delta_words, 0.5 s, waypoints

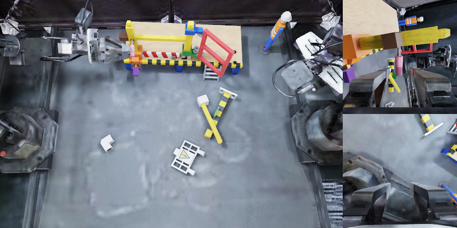R 339 575 279, -1 100 1, -49 -1 87, 32. L -124 633 397, 96 24 12, 25 -96 -15, 29. Camera 787, 0 95 31, 100 0 0

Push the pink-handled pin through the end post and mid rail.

R right 0 close 1 L right 8 down 4 away 1 cw 1 open 1
